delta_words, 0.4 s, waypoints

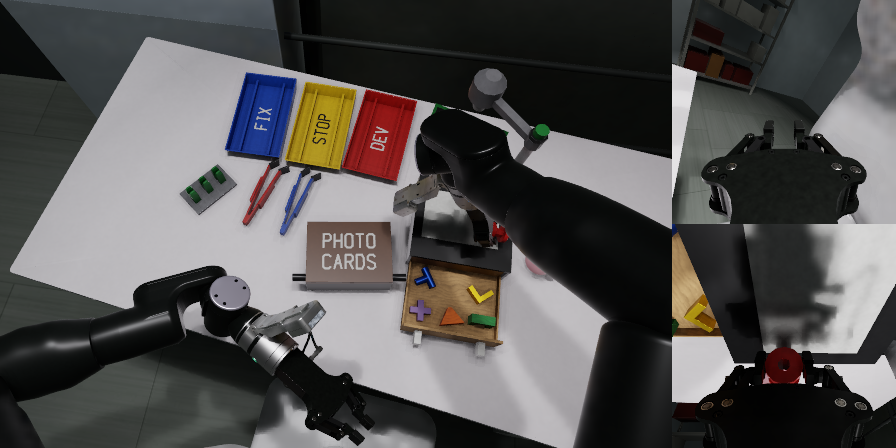R 274 760 290, 46 88 -9, 19 1 98, 32. L 32 687 -29, 76 1 -65, -57 -46 -68, 20. Camera 855, 0 93 37, 100 0 0

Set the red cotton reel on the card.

R left 2 down 10 away 2 tipaway 0 open 12 L up 1 tipaway 0 open 1
